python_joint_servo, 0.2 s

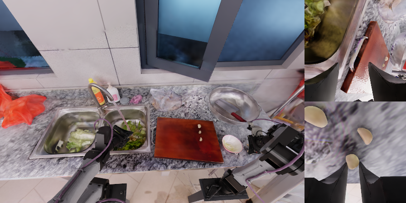R joints -56 98 58 -43 -11 -52, 164 -546 18, 22 2 -97, -6 -100 -3, 18. L joints -11 52 22 -4 12 -64, 267 190 109, 75 -36 -55, 34 -50 80, 49. Camera -88 65 802, 66 -3 -75, -5 -100 -1
right.servo_j([-0.979, 1.706, 1.004, -0.755, -0.192, -0.910])
right.gripper.move(0.018)
left.servo_j([-0.194, 0.908, 0.379, -0.065, 0.211, -1.125])
left.gripper.move(0.049)

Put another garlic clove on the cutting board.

right.servo_j([-0.970, 1.617, 1.162, -0.972, -0.189, -0.886])
right.gripper.move(0.000)
left.gripper.move(0.050)
